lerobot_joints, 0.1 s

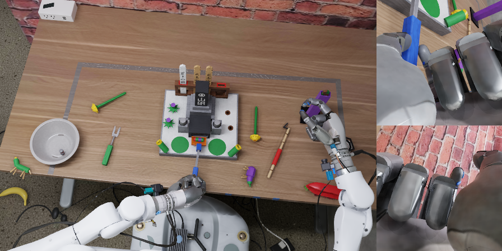R joints -76 -23 28 -116 35 -12 30, 504 -295 319, 36 90 24, -90 28 34, 22, tips -23 -148 238, -20 -175 238, -2 -142 143, 18 -144 136, 36 -150 126. L joints 71 56 36 -140 152 -23 7, 339 4 60, 91 -12 -41, -12 -99 3, 13, tips -41 153 228, -42 173 229, -14 143 136, 7 145 130, 26 152 122. Camera -9 -10 1352, 38 4 -92, 10 -100 0
{"right_j1.pos": -76.3, "right_j2.pos": -23.3, "right_j3.pos": 27.8, "right_j4.pos": -116.0, "right_j5.pos": 34.8, "right_j6.pos": -11.8, "right_j7.pos": 30.4, "right_grip.pos": 23, "right_thumb_x.pos": -23.0, "right_thumb_y.pos": -147.7, "right_thumb_z.pos": 237.9, "right_index_x.pos": -19.8, "right_index_y.pos": -175.1, "right_index_z.pos": 237.5, "right_middle_x.pos": -2.1, "right_middle_y.pos": -142.2, "right_middle_z.pos": 142.8, "right_ring_x.pos": 17.8, "right_ring_y.pos": -144.3, "right_ring_z.pos": 136.3, "right_little_x.pos": 35.9, "right_little_y.pos": -150.5, "right_little_z.pos": 125.5, "left_j1.pos": 71.0, "left_j2.pos": 56.2, "left_j3.pos": 35.8, "left_j4.pos": -139.7, "left_j5.pos": 151.5, "left_j6.pos": -23.0, "left_j7.pos": 6.6, "left_grip.pos": 13, "left_thumb_x.pos": -41.2, "left_thumb_y.pos": 152.5, "left_thumb_z.pos": 227.7, "left_index_x.pos": -42.3, "left_index_y.pos": 173.2, "left_index_z.pos": 228.9, "left_middle_x.pos": -13.6, "left_middle_y.pos": 143.0, "left_middle_z.pos": 135.7, "left_ring_x.pos": 6.9, "left_ring_y.pos": 145.1, "left_ring_z.pos": 130.5, "left_little_x.pos": 25.6, "left_little_y.pos": 151.5, "left_little_z.pos": 121.5}

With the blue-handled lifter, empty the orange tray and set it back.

{"right_j1.pos": -76.4, "right_j2.pos": -23.2, "right_j3.pos": 27.9, "right_j4.pos": -116.0, "right_j5.pos": 35.0, "right_j6.pos": -11.9, "right_j7.pos": 30.3, "right_grip.pos": 25, "right_thumb_x.pos": -22.7, "right_thumb_y.pos": -148.5, "right_thumb_z.pos": 237.5, "right_index_x.pos": -19.5, "right_index_y.pos": -174.3, "right_index_z.pos": 237.2, "right_middle_x.pos": -2.1, "right_middle_y.pos": -142.2, "right_middle_z.pos": 142.8, "right_ring_x.pos": 17.8, "right_ring_y.pos": -144.4, "right_ring_z.pos": 136.3, "right_little_x.pos": 35.9, "right_little_y.pos": -150.5, "right_little_z.pos": 125.5, "left_j1.pos": 70.5, "left_j2.pos": 56.1, "left_j3.pos": 35.5, "left_j4.pos": -139.3, "left_j5.pos": 151.2, "left_j6.pos": -23.2, "left_j7.pos": 7.0, "left_grip.pos": 0, "left_thumb_x.pos": -41.2, "left_thumb_y.pos": 152.5, "left_thumb_z.pos": 227.7, "left_index_x.pos": -42.4, "left_index_y.pos": 173.3, "left_index_z.pos": 228.9, "left_middle_x.pos": -13.6, "left_middle_y.pos": 143.0, "left_middle_z.pos": 135.7, "left_ring_x.pos": 6.9, "left_ring_y.pos": 145.1, "left_ring_z.pos": 130.5, "left_little_x.pos": 25.6, "left_little_y.pos": 151.6, "left_little_z.pos": 121.5}
